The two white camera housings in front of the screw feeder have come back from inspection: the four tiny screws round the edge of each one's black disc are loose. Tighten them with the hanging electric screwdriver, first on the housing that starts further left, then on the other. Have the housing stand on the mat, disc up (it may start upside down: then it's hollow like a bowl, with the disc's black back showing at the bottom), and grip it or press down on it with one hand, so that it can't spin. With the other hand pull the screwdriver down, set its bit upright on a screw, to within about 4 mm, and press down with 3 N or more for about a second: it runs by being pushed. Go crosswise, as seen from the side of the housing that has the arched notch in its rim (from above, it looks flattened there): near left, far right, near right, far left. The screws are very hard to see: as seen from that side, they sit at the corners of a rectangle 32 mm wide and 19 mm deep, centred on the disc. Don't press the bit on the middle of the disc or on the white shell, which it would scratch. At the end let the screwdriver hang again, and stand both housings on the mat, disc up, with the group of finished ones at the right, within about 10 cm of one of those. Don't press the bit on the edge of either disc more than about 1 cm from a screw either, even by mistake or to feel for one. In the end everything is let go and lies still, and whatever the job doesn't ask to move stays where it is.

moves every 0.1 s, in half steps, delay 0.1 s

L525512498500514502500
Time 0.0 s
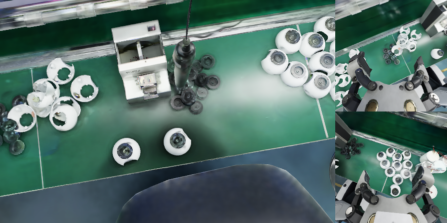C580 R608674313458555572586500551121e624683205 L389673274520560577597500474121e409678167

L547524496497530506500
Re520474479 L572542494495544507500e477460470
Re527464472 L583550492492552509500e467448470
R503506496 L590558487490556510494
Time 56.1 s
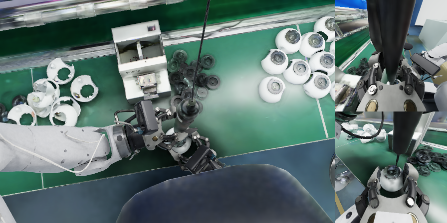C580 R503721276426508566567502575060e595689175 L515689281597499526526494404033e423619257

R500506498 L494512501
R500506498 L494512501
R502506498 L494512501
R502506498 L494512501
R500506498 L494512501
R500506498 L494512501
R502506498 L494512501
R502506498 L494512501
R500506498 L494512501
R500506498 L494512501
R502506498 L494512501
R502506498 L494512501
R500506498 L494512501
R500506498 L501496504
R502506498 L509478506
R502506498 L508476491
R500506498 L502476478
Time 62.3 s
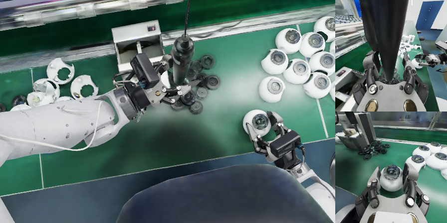C580 R562717289454509588589502546060e606674165 L515681310589494546546498411064e422619257

R627500538502522498490 L473498489
R623500540502522498490 L447498477
R595504537502516500490 L425504465
R568508530502512500490 L420504460
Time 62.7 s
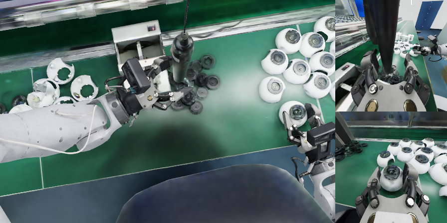C580 R587719296468510594595501532060e609674167 L508682307589494545545498411069e420617255

R531512518502506500490 L432504470
R507514507 L449502479
R495506503 L473498491e478500484
R496504501 L490498500e487502492
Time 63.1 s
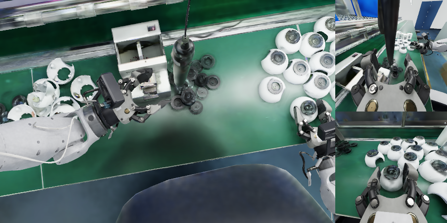C580 R594721299472509596596501528060e609677170 L497683300589495545545498411069e414616251

R496504499 L498496502
R496504499 L500498502
R496504499
R496504499
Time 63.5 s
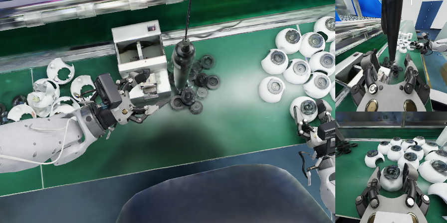C580 R594721299472508596596501528060e609677170 L496682300589494546546498411069e412616250

R496504499
R496504499
R496504499
R496504499
R496504499
R496504499
R496504499
R496504499498498500529
R496504499498498500529
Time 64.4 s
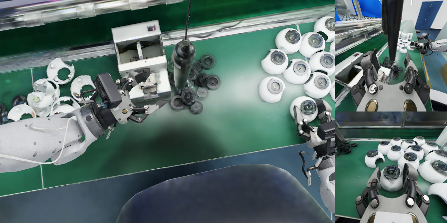C580 R594722299472509596596501528063e609677170 L496682301589494546546498411069e412616250

R496500499502500500521
R496494501502500500505
R498496502
R500494502
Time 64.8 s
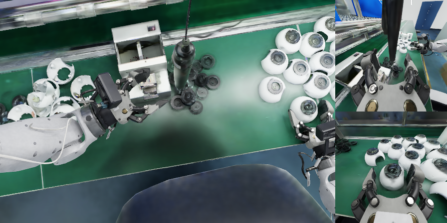C580 R593723299472510595596501528087e609677170 L496682301589494546546498411069e412616250

hold
R503472492
R505448485
R506430477
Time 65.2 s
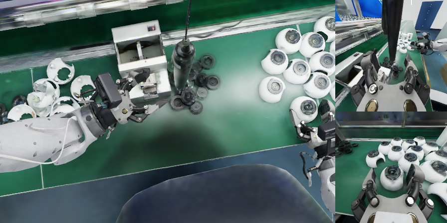C580 R593719298472509596596501528088e610675168 L496682301589494546546498411069e412616250

R507426473
R506438477
R503456480
R502478490
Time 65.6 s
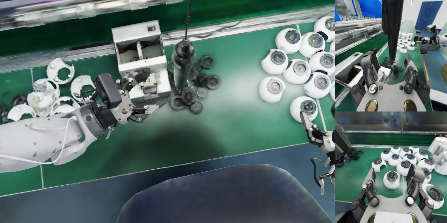C580 R595706294472509596596501528088e610667162 L496682301589494546546498411069e412616250

R499494496
hold
hold
hold
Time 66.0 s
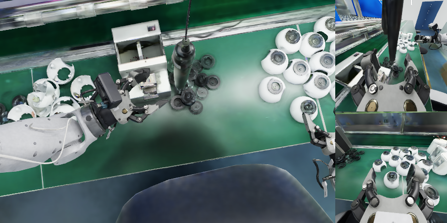C580 R595704293472509596596501528088e610665161 L496682301589494546546498411069e412616250

hold
hold
hold
hold
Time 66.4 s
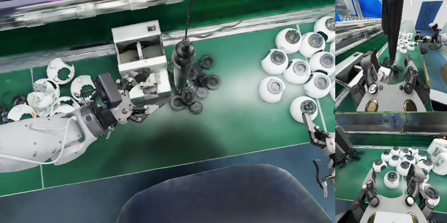C580 R595704293472509596596501528088e610665161 L496682301589494546546498411069e412616250

hold
hold
hold
hold
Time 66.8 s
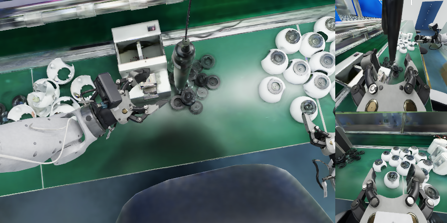C580 R595704293472510596596501528088e610665161 L496682301589494546546498411069e412616250

hold
